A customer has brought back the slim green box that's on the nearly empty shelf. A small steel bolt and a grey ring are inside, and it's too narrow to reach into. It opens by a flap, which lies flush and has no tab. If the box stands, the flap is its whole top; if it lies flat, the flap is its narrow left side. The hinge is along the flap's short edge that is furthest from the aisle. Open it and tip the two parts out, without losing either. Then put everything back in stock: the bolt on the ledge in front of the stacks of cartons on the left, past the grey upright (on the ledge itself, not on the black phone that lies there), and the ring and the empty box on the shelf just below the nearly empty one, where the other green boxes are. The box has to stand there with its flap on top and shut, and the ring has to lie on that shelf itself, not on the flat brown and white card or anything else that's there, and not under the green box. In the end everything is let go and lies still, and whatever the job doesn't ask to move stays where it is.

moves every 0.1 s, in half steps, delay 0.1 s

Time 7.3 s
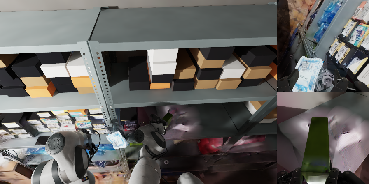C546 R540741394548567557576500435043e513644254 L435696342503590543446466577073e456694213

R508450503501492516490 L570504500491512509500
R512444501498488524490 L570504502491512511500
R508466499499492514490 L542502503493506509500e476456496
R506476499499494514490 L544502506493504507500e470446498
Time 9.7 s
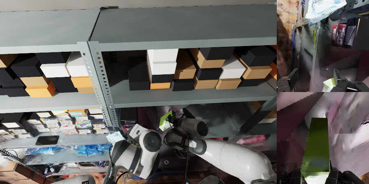C546 R552729395473576559570557458043e591622264 L507704350495588547483453587073e452671216

R507490507502494518490 L550514526519506494500
R513492507502492524490 L568526528527506494500
R509488507503494516490 L537520517516502497500
R508488505503492514490 L536514521514502497500
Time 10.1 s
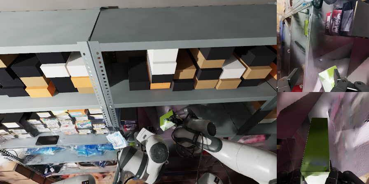C546 R554729395459572557564567462043e606629263 L518708355500580560484441579073e455678216

R507490507502492518490 L552512526516504495500
R513490507502490526490 L570524530524506496500
R511488507503494516490e537526491 L540520521516502497500e514514505
R509490507503494514490e525520494 L536516521516504495500e510504505
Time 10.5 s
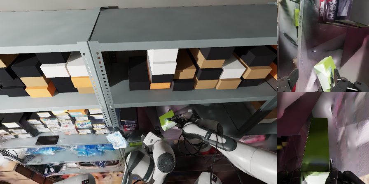C546 R556729395447565554557575465043e617635262 L529711360504571571484431570073e458684216

R509490507502494518490 L548514522518506496500
R515490507502492524490 L558526527524504496500
R520486506504490528490 L557532533527504494500
R516490505502488528490 L557528537531506493500e529538516
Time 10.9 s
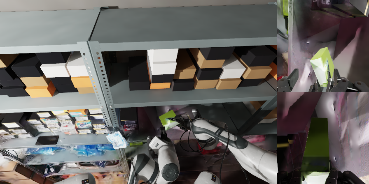C546 R558729395437558551548581467043e623641261 L538713363509560579484422561073e461689217

R515490509502490522490 L542524528523506494500e519508514
R517490509504492522490 L536524523520506496500
R512490505502492522490 L530518527520506496500
R513488507502492522490 L530526527524504496500
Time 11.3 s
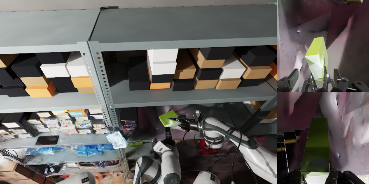C546 R561729395425547546536588470043e631649260 L547717368516545588483413547073e465695219

R511488509503496512490 L517522517514502497500e517508513
R505488506503496510490 L515512511508502497500e513484511
R504490504503496512490 L513506511508502499500
R511490507503496514490 L511512517512502499500
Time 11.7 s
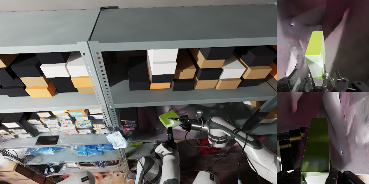C546 R563729395418538542528592471043e635654261 L551720372519533592482409537073e468701222

R511488507503498510490 L513520513512502499500e513528511
R504488504501498508490 L511512511506502499500e511506511
R506488504501498508490 L509504511504500498500
R507488507503498510490 L509508511506500499500
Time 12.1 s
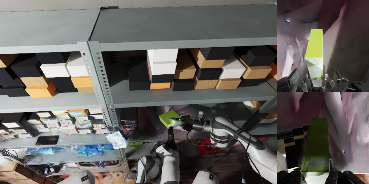C546 R564729395415534541523593471043e637657262 L554722374521527594480407531073e470706223

R507488509503498508490 L509512511510502499500
R503490506501498506490 L505510508
R502490504 L501504506e506492504
R502488504 Le504484502
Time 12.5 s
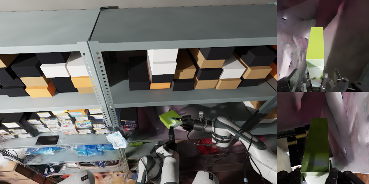C546 R565728395413530539520594472043e639659262 L555724375522522595480406526073e470710225

R502490504
R502490504 L498502504
R502490504 L498504504
R502494502
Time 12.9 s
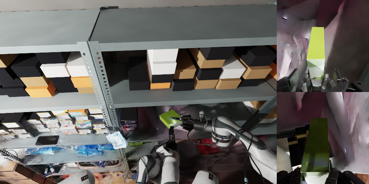C546 R565728396413530540520594472043e639659262 L555723375522522595480406527073e471708225

hold
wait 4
L506504519498498500500
L513510539498496502500
L520512554
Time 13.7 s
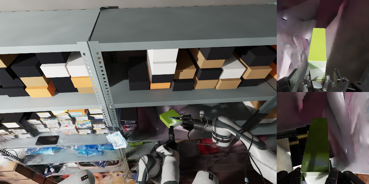C546 R565727396413530540519594472043e639660262 L555724377521523595480406527073e472708226

L522510552500496502500
L518508544500496502500
L517510542498494500500
L511506533
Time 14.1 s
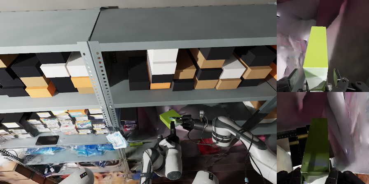C546 R565727396413530540519594472043e639660262 L559727389517525595480406528073e480709235

L508504523
L502500504502500500460
L500500498502500502460
L498500498502500500460
